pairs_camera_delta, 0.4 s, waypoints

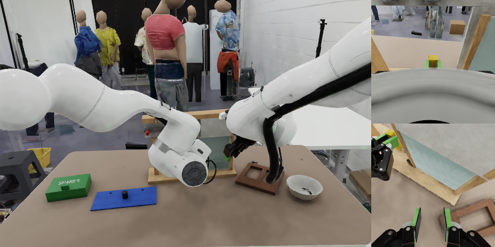R 170 120 903, -29 64 71, 80 -25 55, 40. L -9 138 986, -9 1 100, 99 -9 9, 16. Camera 581, -4 -93 -37

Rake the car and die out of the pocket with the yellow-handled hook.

R: position x=+0 y=+0 z=+0 rotation rx=-0.1 ry=+0.0 rz=-0.1 grip=-1 | L: position x=-52 y=+8 z=-18 rotation rx=-0.2 ry=-4.0 rz=-1.7 grip=-16
